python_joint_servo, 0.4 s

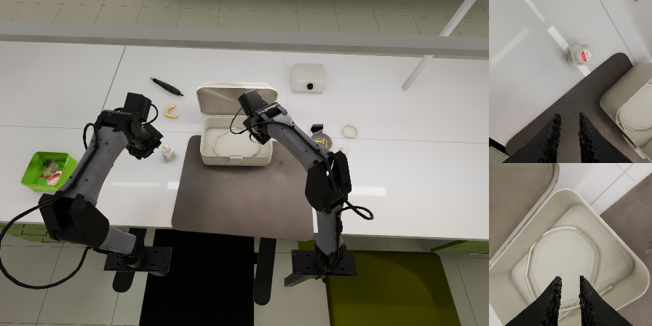R joints 33 116 104 -55 16 75, 428 -84 158, 47 -2 -88, -64 -70 -33, 19. L joints -9 86 81 -67 -2 -58, 321 268 197, 30 -1 -95, 72 -65 24, 19. Camera -145 -26 971, 47 -1 -88, 2 -100 2
right.servo_j([0.581, 2.018, 1.821, -0.953, 0.273, 1.315])
right.gripper.move(0.019)
left.servo_j([-0.149, 1.493, 1.411, -1.178, -0.031, -1.016])
left.gripper.move(0.019)

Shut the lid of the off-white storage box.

right.servo_j([0.619, 1.855, 1.680, -0.716, 0.369, 0.965])
left.servo_j([-0.079, 1.399, 1.395, -1.229, 0.004, -0.818])
